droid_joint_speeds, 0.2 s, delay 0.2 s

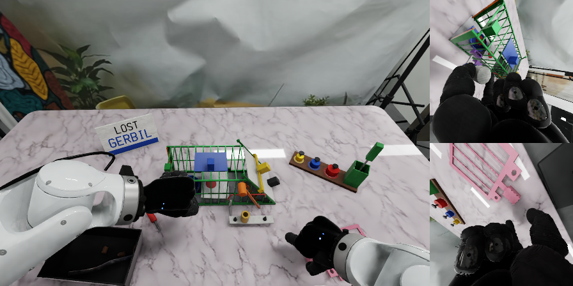R joints -97 -27 55 -118 -69 1 28, 334 -231 56, -15 3 -99, -96 -26 14, 43, tips -9 -121 199, -12 -179 197, 4 -124 127, 12 -119 122, 28 -129 114. L joints 68 -41 -44 -110 132 -35 21, 424 77 154, 51 12 -85, 22 -98 0, 29, tips -27 135 186, -28 174 185, -11 135 117, 3 131 110, 8 131 91. Camera 160 -9 615, 69 1 -73, 2 -100 1

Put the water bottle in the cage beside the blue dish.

[-0.06, -0.07, -0.18, 0.01, -0.60, 0.26, 0.14, 0.58, 0.000, 0.000, 0.000, 0.000, 0.000, 0.000, 0.000, 0.000, 0.000, 0.000, 0.000, 0.000, 0.000, 0.000, 0.000, 0.00, 0.00, 0.00, 0.00, 0.00, 0.00, 0.00, 0.85, 0.000, 0.000, 0.000, 0.000, 0.000, 0.000, 0.000, 0.000, 0.000, 0.000, 0.000, 0.000, 0.000, 0.000, 0.000]
